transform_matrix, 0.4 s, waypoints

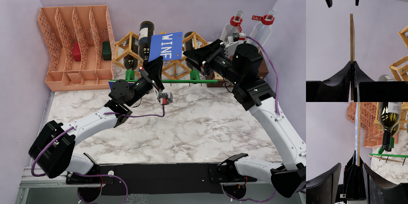R 319 -88 394, 78 61 -13, 10 -34 -94, 35. L 333 6 353, 55 -78 30, 10 -30 -95, 4. Camera -170 42 941, 49 -1 -87, -1 -100 0
right matrix: 0.615 0.105 0.781 0.319 -0.717 -0.336 0.610 -0.088 0.327 -0.936 -0.132 0.394; gripper: 0.035
left matrix: -0.828 0.104 0.551 0.333 -0.555 -0.297 -0.777 0.006 0.083 -0.949 0.303 0.353; gripper: 0.004

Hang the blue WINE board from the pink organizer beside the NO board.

right matrix: 0.615 0.104 0.782 0.319 -0.718 -0.337 0.609 -0.088 0.327 -0.936 -0.132 0.394; gripper: 0.034
left matrix: -0.818 0.114 0.563 0.334 -0.567 -0.322 -0.759 0.010 0.095 -0.940 0.328 0.363; gripper: 0.000
